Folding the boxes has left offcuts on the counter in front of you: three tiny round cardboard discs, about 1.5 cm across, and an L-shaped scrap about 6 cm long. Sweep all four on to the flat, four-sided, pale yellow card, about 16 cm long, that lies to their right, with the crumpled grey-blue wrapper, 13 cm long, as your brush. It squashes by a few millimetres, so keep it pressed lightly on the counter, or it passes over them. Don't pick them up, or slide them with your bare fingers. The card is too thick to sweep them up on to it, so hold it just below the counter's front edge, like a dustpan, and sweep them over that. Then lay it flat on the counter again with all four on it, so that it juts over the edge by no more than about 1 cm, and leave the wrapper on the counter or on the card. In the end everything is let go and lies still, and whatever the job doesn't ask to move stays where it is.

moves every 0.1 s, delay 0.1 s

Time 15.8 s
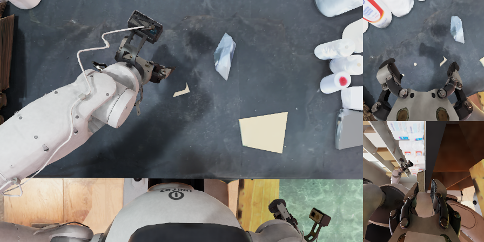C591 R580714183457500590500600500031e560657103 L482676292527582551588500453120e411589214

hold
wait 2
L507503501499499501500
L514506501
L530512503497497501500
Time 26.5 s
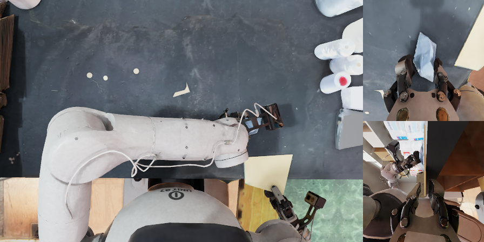C591 R576714196455500590500600500011e563659103 L549710246539591513534498406052e454616239

L445499543501482500490
L445499542501482500490
L445499542501482500490
R499498494 L446498542501482500490e466491494
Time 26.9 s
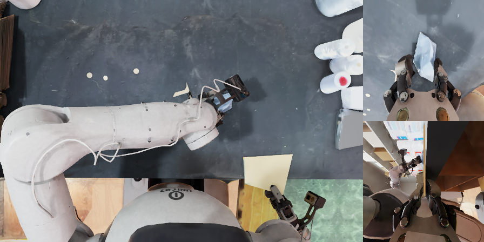C591 R576714197455500590500600500003e562659103 L527710263534592522556499417052e438612240

R498496488 L445498542501481500490e469492492
R496497475499502500498 L446498542502482501490
R494499466498504500498 L447499540501482500490
R493501462497505500498 L458499532501486500490
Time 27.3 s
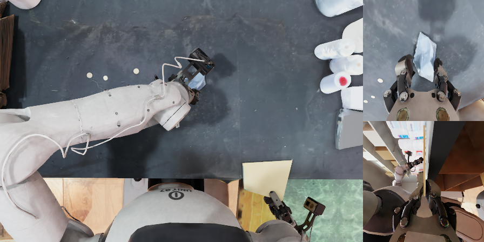C591 R574712190457500590500600501003e560655103 L507710278527592530575499434052e426611238

R493500463497504500498e488476499 L467499527501488500490
R494501468497503500498e492480500 L482504516501493500490
R495503472497503501498 L491510510501496500490
R497507485497502501498 L500512502
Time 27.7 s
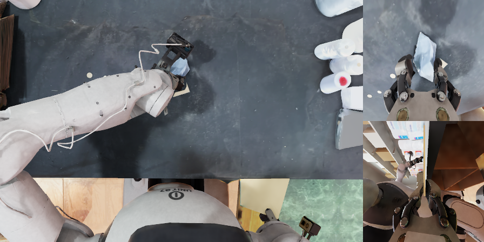C591 R571712177461502592500600498003e555647103 L496711286523592533583499444052e420612237

R498512494496500500498 L505511499
R500507500 L513505493501498500490
R500502500 L520503487500497500490
L526503481499497499490e520500505
